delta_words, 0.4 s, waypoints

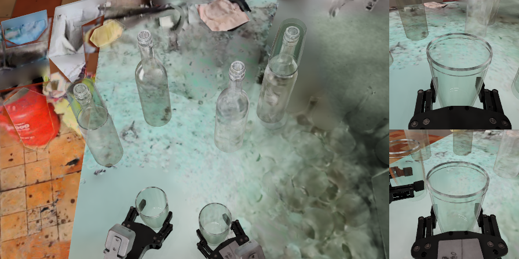R 32 816 237, -50 17 85, 86 0 51, 57. L -95 817 272, 41 17 89, 91 -1 -42, 57. Camera 862, -1 86 50, 100 1 0

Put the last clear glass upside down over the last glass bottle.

R up 11 tipaway 0 close 40 L right 1 up 11 tipaway 0 close 42
